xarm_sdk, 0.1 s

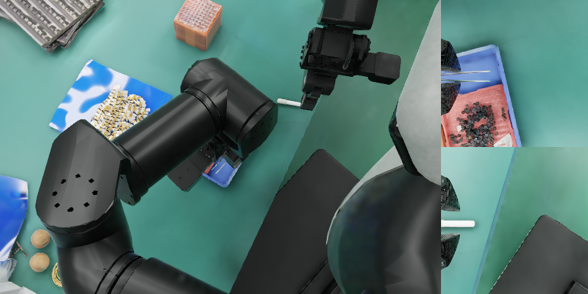R 268 -175 50, 1 0 -100, -55 84 -1, 25. L 302 46 47, 0 0 -100, 100 -3 0, 11. Camera 165 212 956, 17 -18 -97, -73 -69 0
right.set_servo_cartesian([267.5, -175.0, 50.4, -179.5, 0.5, -146.7])
right.set_gripper_position(230)
left.set_servo_cartesian([302.3, 45.6, 47.2, 179.7, 0.0, 88.5])
left.set_gripper_position(104)

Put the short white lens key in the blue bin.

right.set_servo_cartesian([265.7, -174.8, 26.9, -180.2, 0.3, -147.1])
right.set_gripper_position(218)
left.set_servo_cartesian([301.3, 49.7, 39.3, 179.8, -0.1, 88.3])
left.set_gripper_position(0)
